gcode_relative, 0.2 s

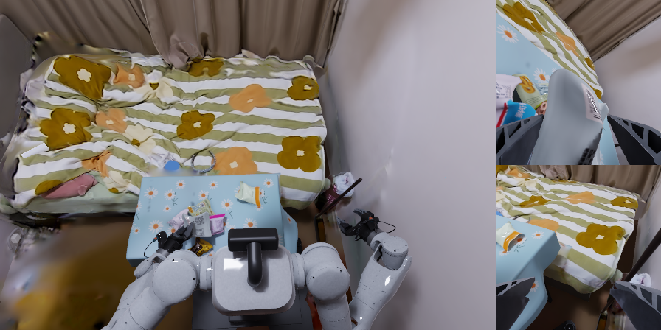R 250 -413 241, 75 31 -58, 37 -93 -2, 79. L 254 257 140, 83 -46 -31, -6 -63 77, 62. Camera -113 29 1383, 47 -3 -88, -3 -100 2

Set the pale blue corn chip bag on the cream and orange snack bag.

T2 G91 G1 X0.1 Y-0.2 Z12.1 A0.0 B0.0 C0.0 S58.4
